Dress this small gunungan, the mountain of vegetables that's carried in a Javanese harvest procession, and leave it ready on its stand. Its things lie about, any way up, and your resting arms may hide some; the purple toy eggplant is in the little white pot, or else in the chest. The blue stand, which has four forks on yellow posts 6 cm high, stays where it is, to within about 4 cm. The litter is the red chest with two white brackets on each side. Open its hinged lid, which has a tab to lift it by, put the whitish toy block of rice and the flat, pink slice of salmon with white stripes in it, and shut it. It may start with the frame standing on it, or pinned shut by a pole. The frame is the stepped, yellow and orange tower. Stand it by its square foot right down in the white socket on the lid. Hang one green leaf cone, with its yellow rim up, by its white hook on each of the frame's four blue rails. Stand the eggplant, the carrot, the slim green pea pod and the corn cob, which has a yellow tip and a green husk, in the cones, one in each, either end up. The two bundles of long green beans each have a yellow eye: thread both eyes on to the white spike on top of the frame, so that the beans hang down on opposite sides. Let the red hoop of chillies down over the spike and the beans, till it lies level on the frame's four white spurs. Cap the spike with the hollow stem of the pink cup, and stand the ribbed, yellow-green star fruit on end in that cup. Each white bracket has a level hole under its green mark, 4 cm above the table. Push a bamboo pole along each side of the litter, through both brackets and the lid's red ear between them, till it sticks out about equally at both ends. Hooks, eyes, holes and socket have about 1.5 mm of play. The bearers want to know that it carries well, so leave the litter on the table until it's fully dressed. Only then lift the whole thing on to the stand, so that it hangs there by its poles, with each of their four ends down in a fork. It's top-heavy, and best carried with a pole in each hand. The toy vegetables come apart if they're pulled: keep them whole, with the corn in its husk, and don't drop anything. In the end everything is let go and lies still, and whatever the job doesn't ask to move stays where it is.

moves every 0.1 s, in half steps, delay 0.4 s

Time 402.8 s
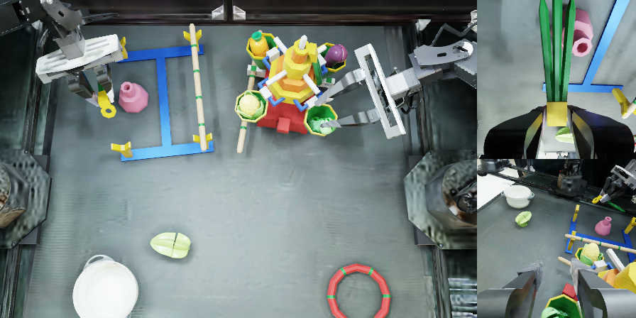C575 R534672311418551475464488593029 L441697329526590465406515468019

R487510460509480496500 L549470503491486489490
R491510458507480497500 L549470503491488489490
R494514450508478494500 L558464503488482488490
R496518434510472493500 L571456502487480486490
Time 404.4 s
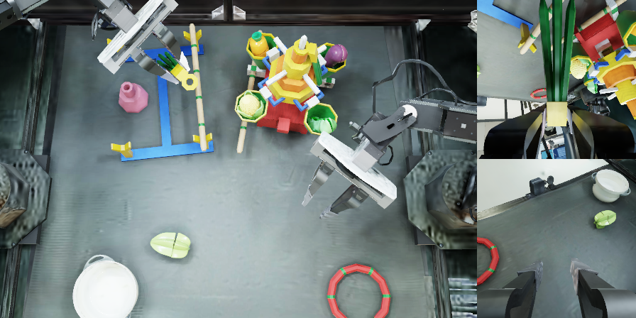C575 R535686272452570447418487556029 L482670331565567464436523426019

R529554442512472488500 L576460515482480484490
R529552446512474488500 L570464516482480484490
R529556451512474488500 L569464518482480484490
R528560453513472490500 L570462520484478483490
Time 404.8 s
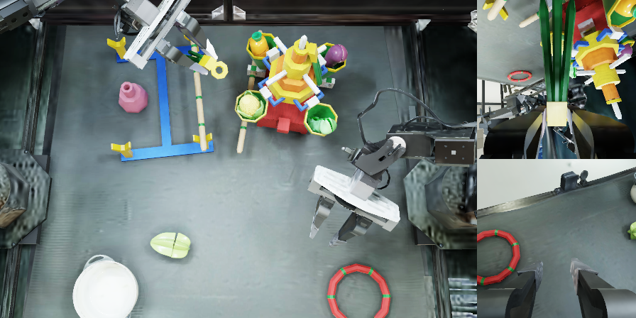C575 R539694261467576444409490540029 L494663332575558467448520417019

R525558457511474491500 L565466520485480485490
R527562460511474491500 L563464521484480483490
R525562463511474491500 L558466523482482484490
R523554466512474493500 L552470519485482485490
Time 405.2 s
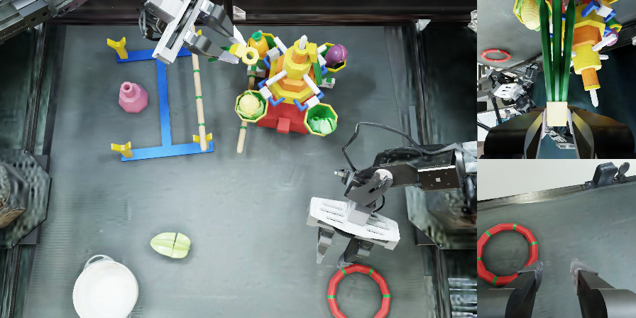C575 R544703251482581445403495525029 L506657335583548472461515409019

R518538475509480496500 L539476514489486489490
R505518487504488500500 L534482514489488489490
R498506494502494504500 L532486514489490489490
R494498496 L530486513490490491490
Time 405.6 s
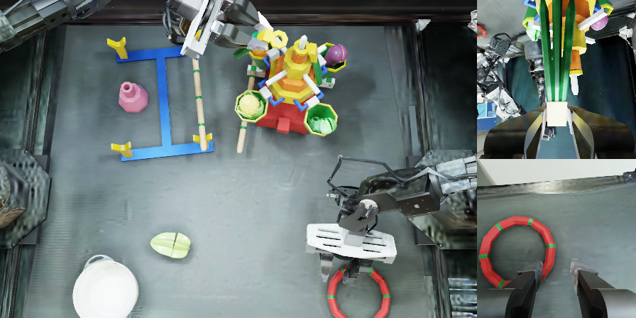C575 R549713246494585448401500512029 L515653339589540477471510405019

R492496497 L526486510491490493490
R495496498 L518486507493494494490
R495496498 L511492506495496493490
R495496498 L511498506496496495490
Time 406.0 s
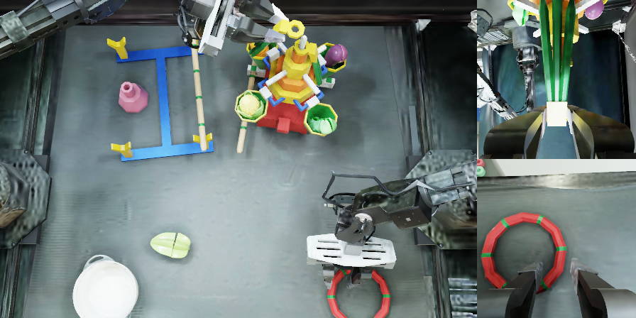C575 R551717243499586450400502506029 L521651341592534482479505402019

R495496498 L511502504496496495490
R495496498 L508504503497496497490
R495496498 L505504502
R497498497 L502510499
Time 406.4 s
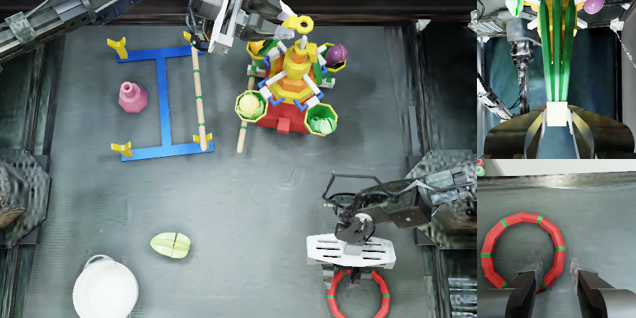C575 R551717243499586450400502506029 L524651342594531484483502401019

L502510499
L499510498
L499510498
L499506498
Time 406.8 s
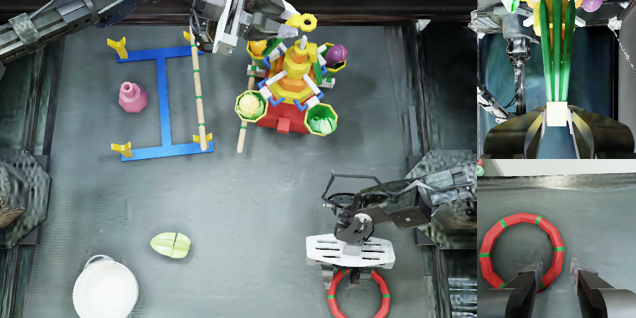C575 R550717243498586450400501506029 L525651343595529486485501401019

L499506498
L499506498
L499506498
L499506498
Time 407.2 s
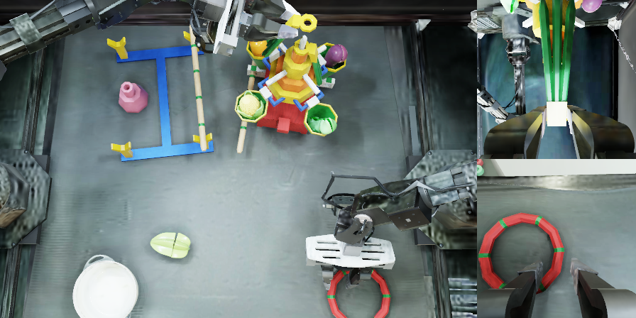C575 R550717243498587450400501505029 L525652343595529486485501401019

L499506498
L499506498
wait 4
L500508500
L500516500499500498490
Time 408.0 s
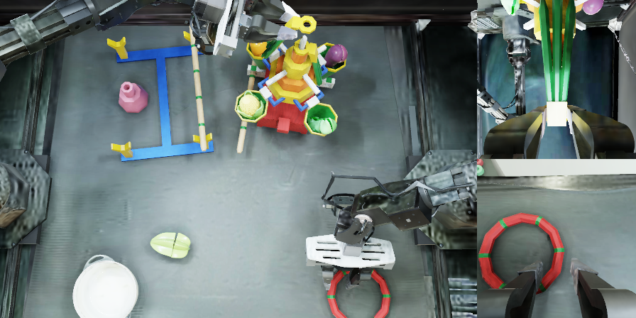C575 R550717243498587450400501505029 L525652343595529485485500401019

L502518499
L502516499
L500514500
L499518498
L501518497497502499490
L502520499
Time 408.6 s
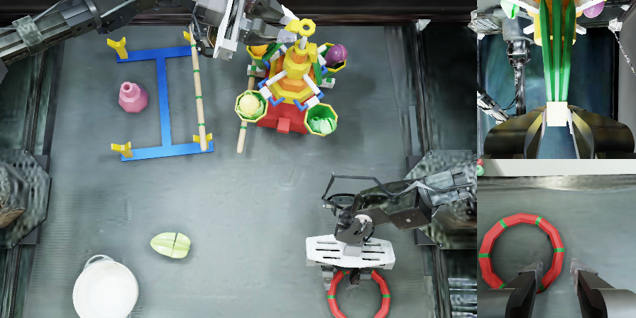C575 R550717243498587450400501505029 L525655343595528485485501401019

L502514499
L500508500
hold
hold
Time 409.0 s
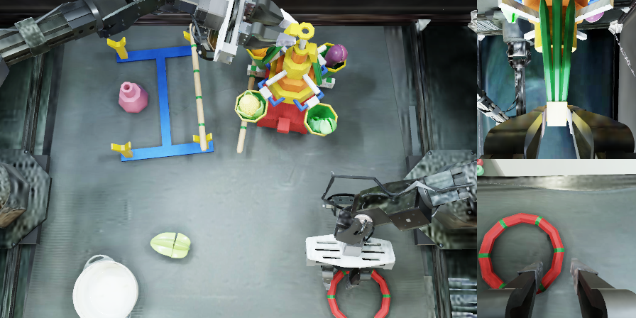C575 R550717243498587450400501505029 L526657342595528485484500401019

L498506501
L498506501498498501490
L498512501
L500514500
L500510500
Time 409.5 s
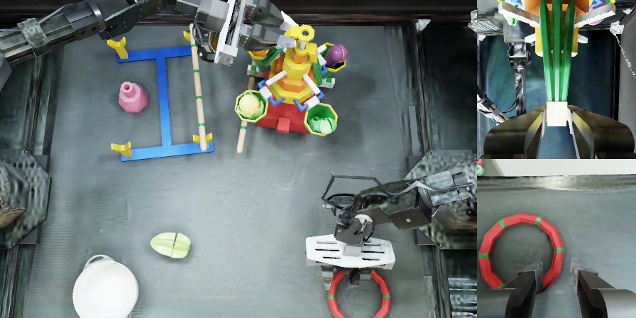C575 R550717243498587450400501505029 L526658342595528485484500401019

L499514498498498501490
L499516498
L501512497
L502508499
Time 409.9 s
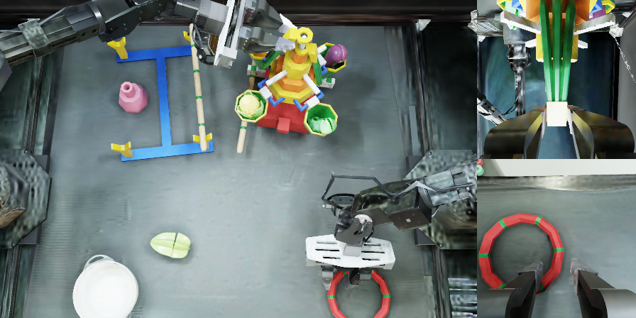C575 R550717243498587450400501505029 L525660342595528485485499401019

L500508500
L500506500
L500504500
hold
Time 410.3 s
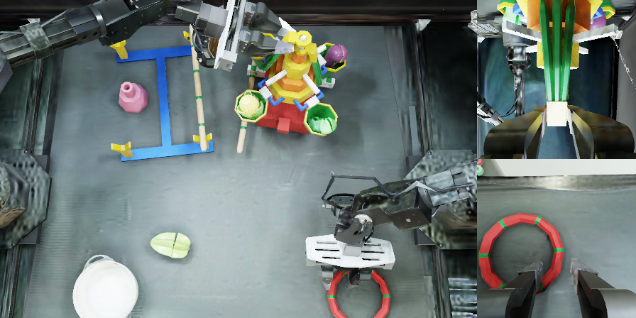C575 R550717243498587450400501505029 L525662342595528486486499401019

hold
hold
hold
L500506500
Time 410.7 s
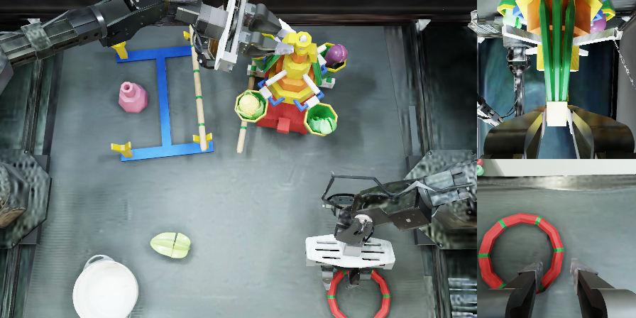C575 R550717243498587450400501505029 L525663342595528486486498401019

L500514500
L500514500
L500516500499498498490
L500514500
L500514500
L500508500
L500504500
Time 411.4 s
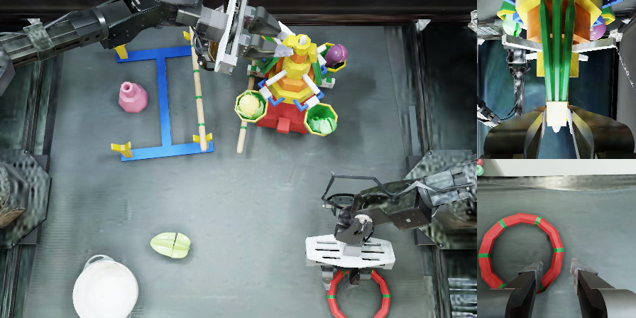C575 R550717243498587450400501505029 L525665342595528486486499401019

hold
hold
hold
R499504498 L500500500498498501514
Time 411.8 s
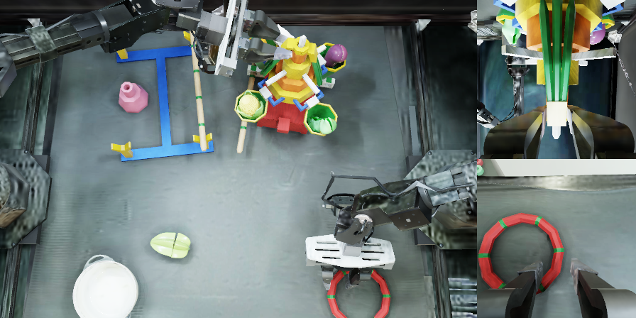C575 R550717243498587450400501505029 L525667342595527486486499401019

R499510494 L500500500498498501510
R500524485 L501498497500500500507
R501536478
R502544475 L497496499
R506546478 L493496499
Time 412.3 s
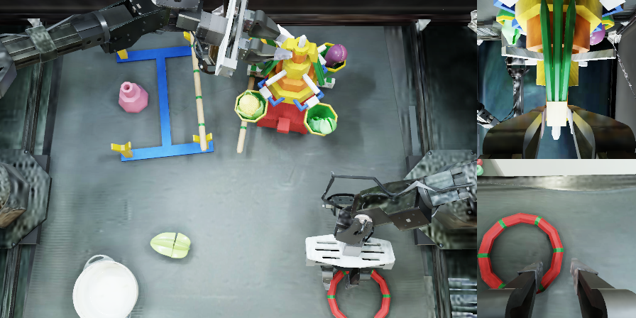C575 R550717243497587450400500505029 L525667342595528487487499401028

R508536483 L479492502
R509526492 L470484506
R512518497 L473478507
R511512500 L471474513
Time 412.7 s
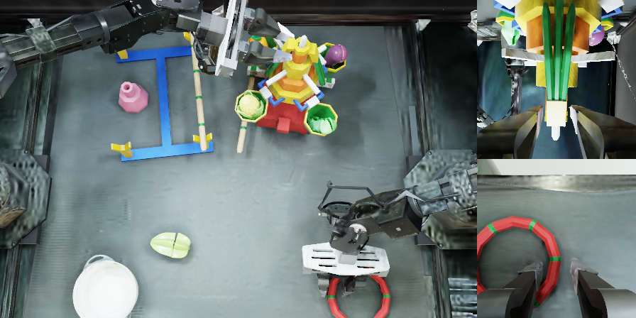C575 R549722239497586450400499505029 L525668342595528487487498401028

R512508502 L471476513
R512508502 L472474512
R512508502 L475476513
R514508503 L478478509
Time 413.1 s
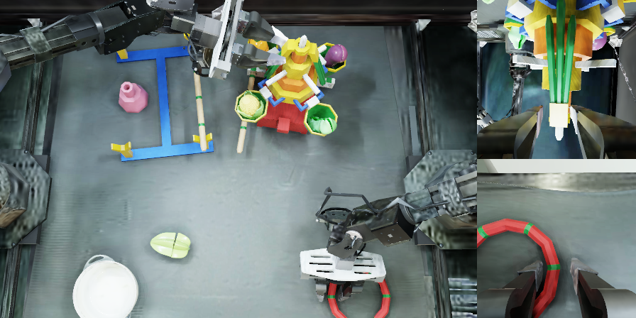C575 R548725237496586450400499505029 L522668342595529486486497401028

R514508503 L482480510
R512506502 L484482509
R512506502 L482482510
R512506502 L481480511
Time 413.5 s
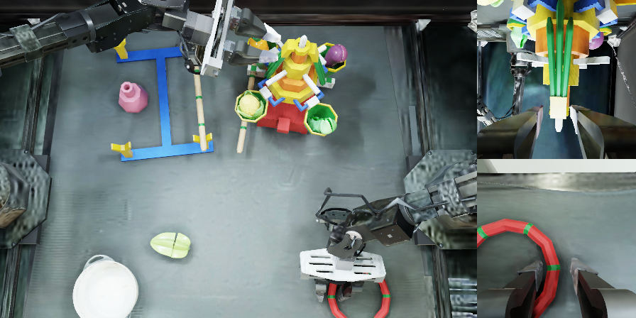C575 R548725237497586450400499505029 L519667342595528486486497401028

R512506502 L481482511
R512506502 L485482511
R512506502 L491482508
R507504501 L491482508
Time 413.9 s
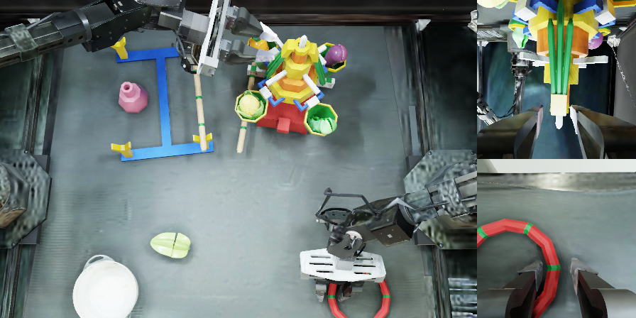C575 R548725237497586450400499505029 L517667342595528486486497401028

R504504500 L491482508
R503502501 L491482508
R503502501 L492484508
L491484508
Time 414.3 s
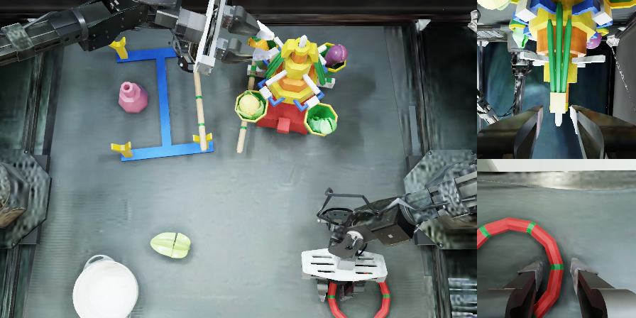C575 R549726237497586450400500505029 L516667342595528486486497401028

L492482508
L493482509
L493482509
L493482509
L493482509
L493482509
L492486508
L495488504
L498494501
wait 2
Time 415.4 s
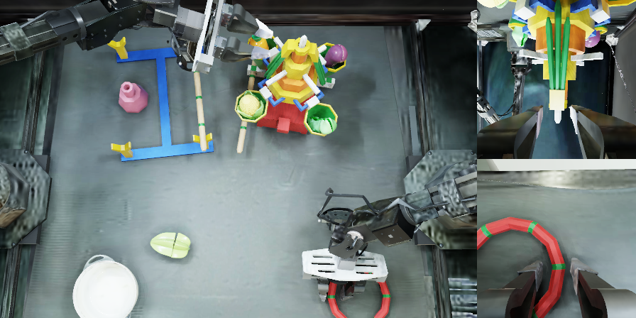C575 R550726237498587450400500505029 L516665343595528486487498401028

hold
R500500500500500500471
R500502500500500500471
R500500500500500500485
R500500500500500500485
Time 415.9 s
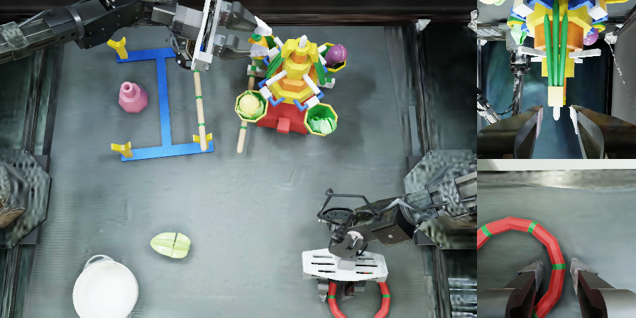C575 R550726237498587450400500505029 L515665343595528487487498401028

R500500500500500500485
hold
hold
hold
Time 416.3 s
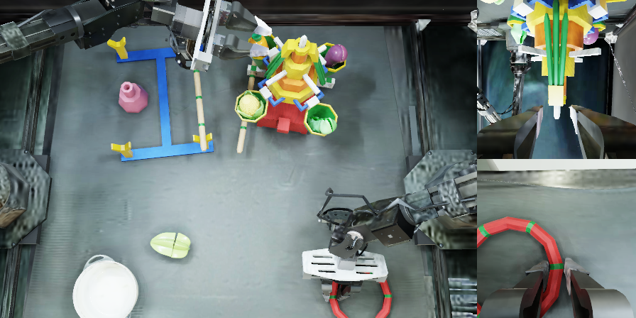C575 R550726237498587450400501505016 L515664343595527487487498401028

hold
R500480500
R500460500
R497442499
R493436499
R489454496
R488474497
R488486497
R486486497
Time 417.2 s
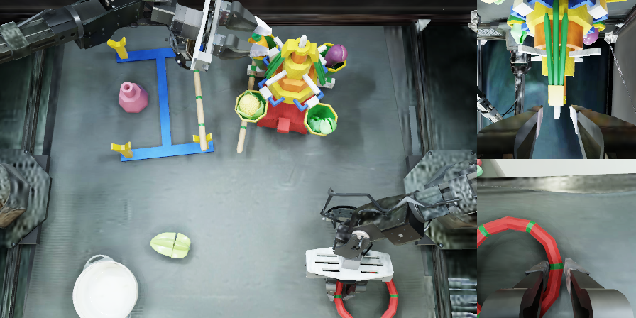C575 R551720238500587450400503505016 L515664343595527487487498401028

R488488497
R488488497
R488488497
R488488497
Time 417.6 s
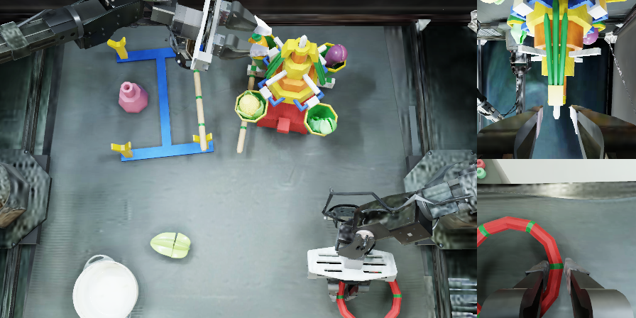C575 R551718238500587451400502504016 L515664343595527487487498401028

R488488497
R488488497
R490490498
R495494498
R497498499
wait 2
R484482518497510499490 L473512498501500502512
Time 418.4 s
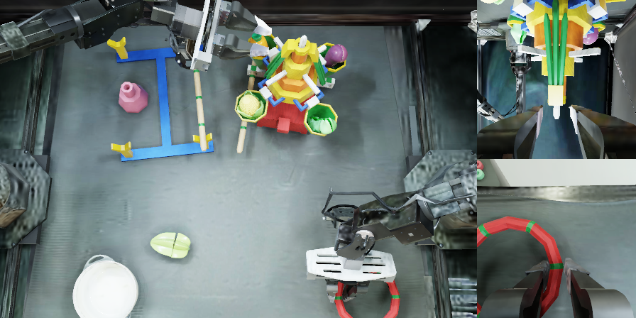C575 R550716237498587450400501505016 L515664343595527487487498401028

R469462535497520499490 L445524499502500506512
R458450549495526498490 L426530501503500507507
R469464535497518499490 L446522501501500506500
R473466538497518499490 L446528501501500506500
R471462545497522499490 L440538497501500508500
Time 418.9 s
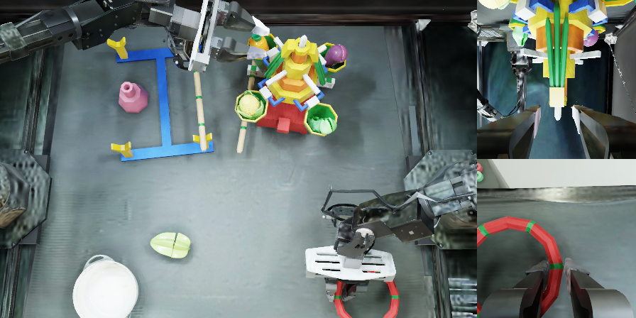C575 R548714240496586449401502510016 L512666343595529487486499401039

R465452556497526499490 L428546500502498510500
R473468540497518499490 L448534501501498508500
R474468542497518499490 L450536500499498509500
R473462549497522499490 L444544500498498510500
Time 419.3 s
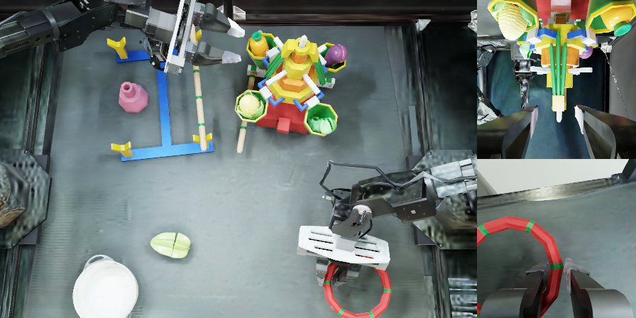C575 R542707247490585448403503523016 L501670344594532488487500401039

R467454560497528499490 L431552506498496512500
R476468545500520500490 L450538506499496507500
R479470542500518500490 L451538502499498507500
R476466550500522500490 L442544497498498510500
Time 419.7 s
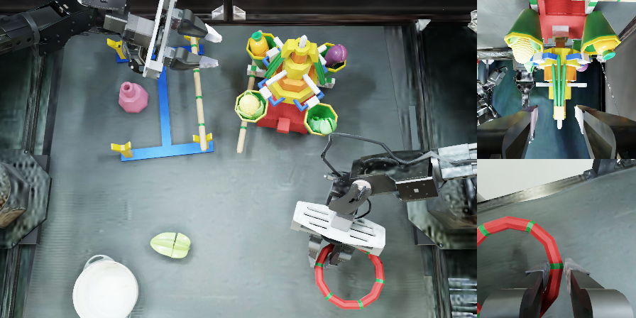C575 R538700255485584449407504535016 L491676344592537489489500401039

R470458563500528500490 L429552502497494512500
R478468546500520500490 L451540502498496510500
R480468545500518500490 L451540497497496508500
R478464551501522502490 L441546495497496508500
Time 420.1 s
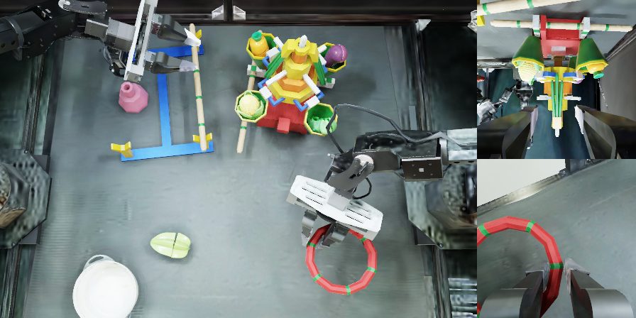C575 R533694263478584451412505548016 L481682345591541492491499400039

R474456566501528502490 L427552497496494511500
R479468548501520502490 L448540496497496508500
R483468546501518502490 L449536492496496506500
R482462554502522504490 L440542487497496508500
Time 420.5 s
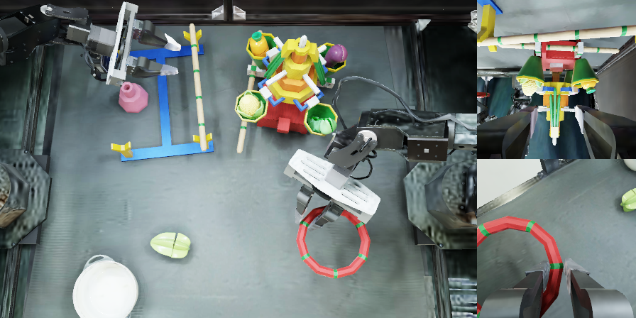C575 R530688272472584454420505559016 L471688346589545495495499400039

R480454565502528504490 L425546488495494509500
R485468550501520502490 L447536488494496507500
R488466549502518504490 L445534484498496505500
R487458556502522506490 L437538479500498504500
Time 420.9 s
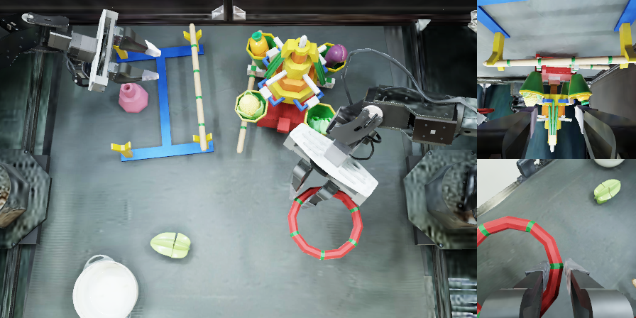C575 R527683279466584458427505568016 L463693346588548497498498400039

R486450569502528506490 L424542480500494504500
R490464548502520504490 L446532486
R493464549503518503490 L456544488496500506500
R493456555504520505490 L454560489498504510500
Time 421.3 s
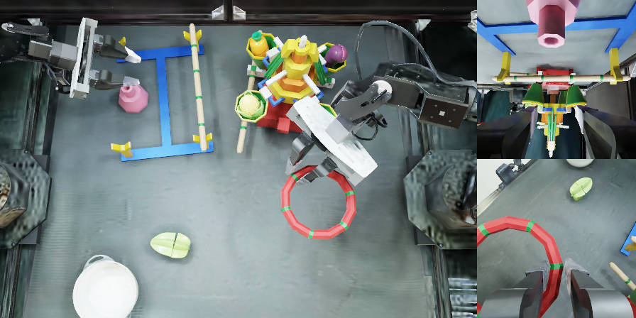C575 R524675290459584465438503579016 L450698345586551501502500400039

R492446569503526507490 L443574494497504512500
R495462550502520506490 L462558492493504509500
R499462548504518505490 L482536488492502506500
R501456554504522505490 L496520486492502501500
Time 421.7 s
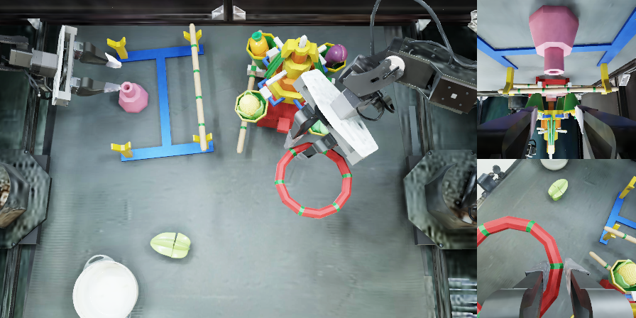C575 R523668299453584471449501586016 L441703344585553504503503400039

R501448569505526507490 L499516487494502501500
R500464550504518505490 L499516487494502501500
R504464550504520505490 L497516488494502501500
R507458556502522506490 L497516488492502501500
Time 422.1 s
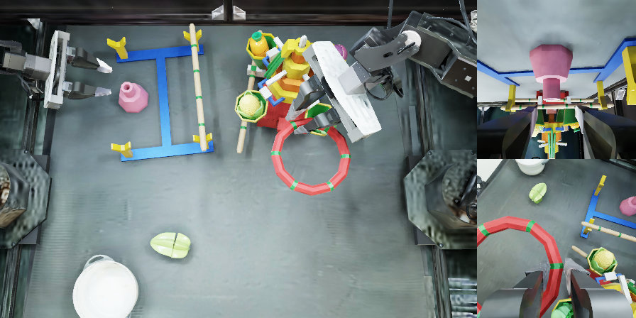C575 R523661308447583479461498592016 L436708345583556504503503400039

R510450570504528505490 L499516487492502501500
R507466551503520503490 L500514489494502501500
R507470551503518503490 L500514489494502501500
R507470562501522502490 L500514489494500501500
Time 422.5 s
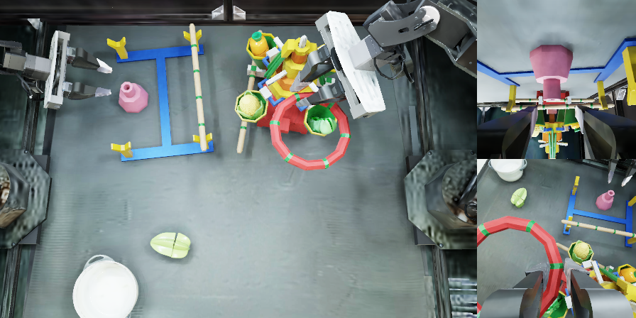C575 R523655316444582487471496596016 L436709345583556504502503400039

R512468578500528500490 L500514489494500501500
R510482585498530496490 L500514489494500501500
R509494587495528493490 L500514489494502501500
R507502582494526492490 L499514487494502501500
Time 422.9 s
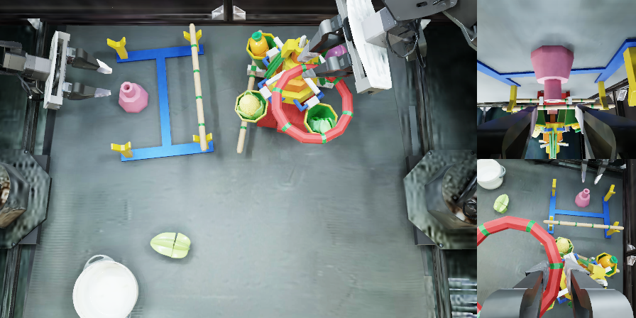C575 R526648327441580497486494599016 L436709345583556503502503400039

R505502557496518495490 L499516487494502501500
R502510545496512495490 L499516487493502503500
R500514541496510495490 L499516487494502501500
R501516543496512495490 L499514487494502501500
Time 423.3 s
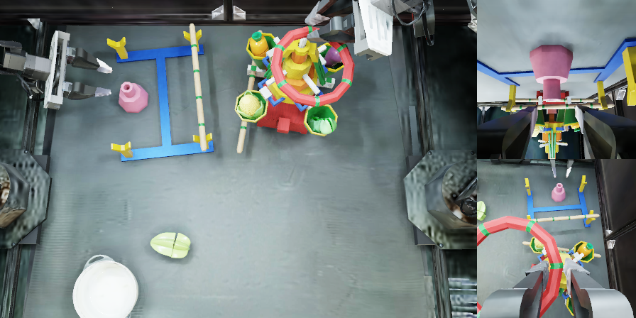C575 R528645341444582505504496600016 L436709345583556503502503400039

R503514538496510495490 L499514487492500501500
R502512530496508495490 L499514487492500501500
R500510526497506497490 L500514489494500501500
R499508522497506497490 L499514487494502501500
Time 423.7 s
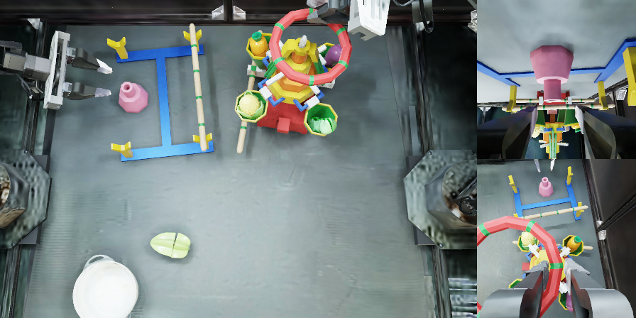C575 R528647347446584507510498599016 L436709345583556503502503400039

R500506520499506498490 L499514487494502501500
R501504517499504498490 L499514487492502501500
R502506519499504498490 L499516487492500501500
R500506520497506499490 L500514489494500501500
